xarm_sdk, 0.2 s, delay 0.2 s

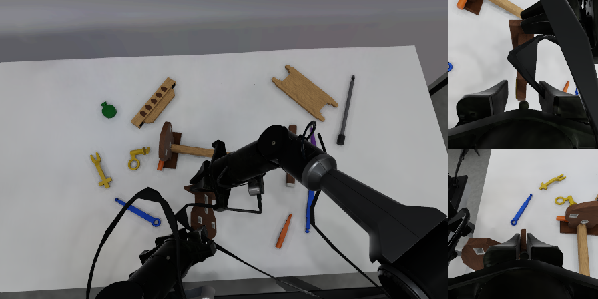R 301 73 161, -14 70 -70, 98 1 -18, 9. L 199 81 173, 48 -31 -82, 9 -91 41, 39. Camera 177 18 774, 31 -1 -95, -3 -100 0
right.set_servo_cartesian([300.6, 73.5, 161.0, -165.2, -43.9, 80.1])
right.set_gripper_position(76)
left.set_servo_cartesian([199.1, 81.0, 172.9, 153.6, -24.2, 17.4])
left.set_gripper_position(338)

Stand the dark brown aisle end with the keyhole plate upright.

right.set_gripper_position(0)
left.set_servo_cartesian([203.3, 77.4, 161.3, 153.4, -25.3, 18.2])
left.set_gripper_position(343)
